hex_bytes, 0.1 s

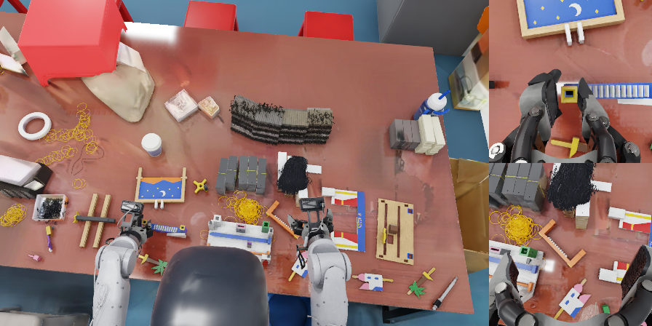R 216 1157 386, -7 59 80, 100 1 8, 121. L -332 1304 402, 10 72 69, 99 0 -15, 17. Camera 1396, 1 90 44, 100 -1 0

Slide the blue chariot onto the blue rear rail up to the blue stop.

80080080080080080000080188282A8268067E9FFF
